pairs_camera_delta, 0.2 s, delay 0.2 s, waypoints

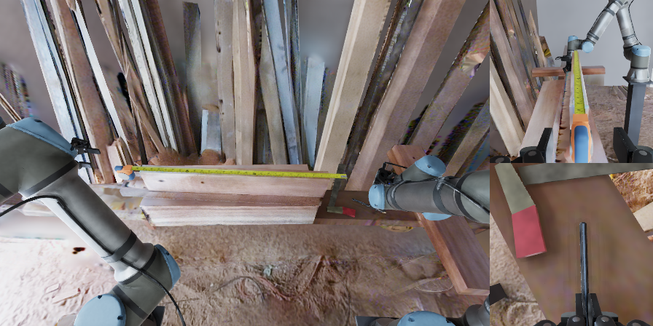R 530 176 1050, -20 53 82, 53 -65 55, 6. L -513 -16 861, 99 15 8, -6 76 -65, 58. Camera 994, 0 -65 -76

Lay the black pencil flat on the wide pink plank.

R: position x=-14 y=-76 z=-63 rotation rx=-1.0 ry=-7.5 rz=-7.3 grip=-6 | L: position x=+0 y=+0 z=+1 rotation rx=-0.1 ry=-0.1 rz=+0.2 grip=-1
